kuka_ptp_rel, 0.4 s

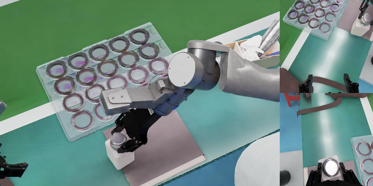R joints 55 30 -68 -98 28 51 41, 398 61 124, 7 61 -79, 99 -11 0, 39. L joints -33 75 32 -101 -30 39 -63, 435 292 184, 27 -51 -82, -89 -46 0, 70. Camera 12 196 996, 47 -23 -85, -43 -90 0

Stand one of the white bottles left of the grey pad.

R: PTP_REL {A1 0.71, A2 -7.49, A3 -1.75, A4 4.47, A5 -0.88, A6 1.11, A7 -1.53}
R: GRIP(32.0)
L: PTP_REL {A1 -0.35, A2 0.11, A3 0.42, A4 0.00, A5 -0.10, A6 -0.04, A7 0.07}
